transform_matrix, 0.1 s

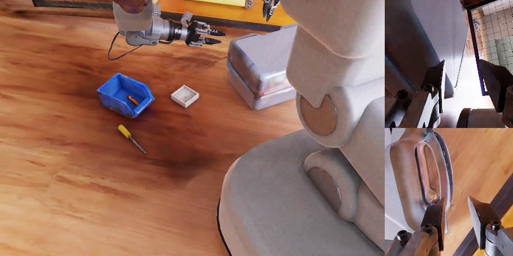R 610 -253 204, 1 6 -100, 100 -6 1, 25. L 483 19 253, -20 -94 -28, -34 -20 92, 35. Camera -350 484 867, 60 -26 -75, -40 -92 0
right matrix: 0.059 0.998 0.015 0.610 0.997 -0.060 0.055 -0.253 0.056 0.012 -0.998 0.204; gripper: 0.025
left matrix: 0.918 -0.344 -0.199 0.483 -0.278 -0.197 -0.940 0.019 0.285 0.918 -0.277 0.253; gripper: 0.035

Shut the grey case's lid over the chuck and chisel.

done
